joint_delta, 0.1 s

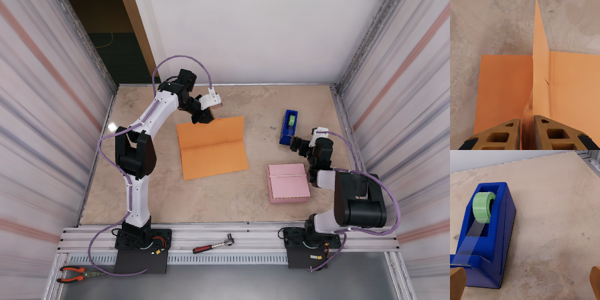R joints -5 84 21 37 0 7, 374 -337 88, 89 -8 -44, -14 -98 -11, 93. L joints -19 122 112 -57 31 50, 441 63 160, 14 -59 -80, -97 -23 0, 8. Camera -158 -5 952, 49 1 -87, 0 -100 -2

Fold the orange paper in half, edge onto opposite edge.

L506495510509508498492
